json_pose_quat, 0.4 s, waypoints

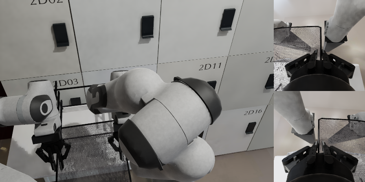R 162 -125 155, -51 5 -86, -1 100 7, 16. L 166 131 152, -49 -5 -87, 0 100 -5, 16. Camera -447 -60 1063, 72 -13 -68, -18 -98 0
{"right": {"position": [0.162, -0.125, 0.155], "rotation": [0.261, 0.012, -0.965, -0.031], "gripper": 0.016}, "left": {"position": [0.166, 0.131, 0.152], "rotation": [0.255, -0.006, -0.967, 0.025], "gripper": 0.016}}

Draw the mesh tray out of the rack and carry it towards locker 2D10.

{"right": {"position": [0.171, -0.149, 0.246], "rotation": [0.253, 0.015, -0.967, -0.022], "gripper": 0.000}, "left": {"position": [0.173, 0.109, 0.246], "rotation": [0.253, -0.001, -0.967, 0.027], "gripper": 0.000}}
